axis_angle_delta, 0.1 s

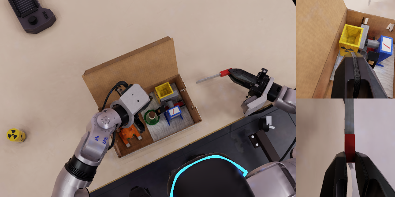R 268 -248 69, 80 59 -13, 21 -7 97, 13. L 287 -9 101, 20 -78 -59, -97 -26 1, 0. Camera 123 67 918, 20 -9 -98, -41 -91 0

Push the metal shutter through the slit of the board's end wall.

right position: 0.2 0.6 -0.2; rotation: -0.30 -0.90 0.32 10.3; gripper: 0.0
left position: 0.0 0.0 0.0; rotation: -0.76 -0.38 -0.53 0.1
